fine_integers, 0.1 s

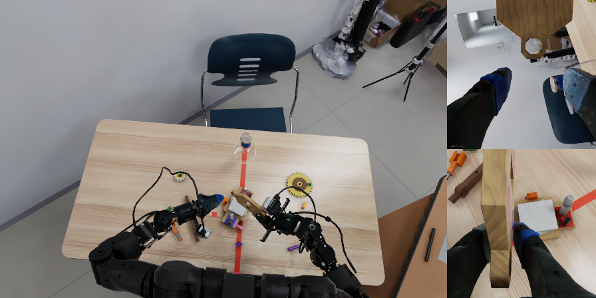R 263 -42 195, 37 74 -57, 86 -50 -9, 10. L 283 77 236, 49 -86 -16, 2 19 -98, 43. Camera -28 50 1249, 44 3 -90, 9 -100 1
26318,-4212,19473,-20965,-11500,-10336,987,28261,7728,23650,-4321,20823,-17220,4329

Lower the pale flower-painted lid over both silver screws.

26317,-4224,19478,-20968,-11502,-10335,0,28207,7777,23760,-4410,20829,-17212,4750
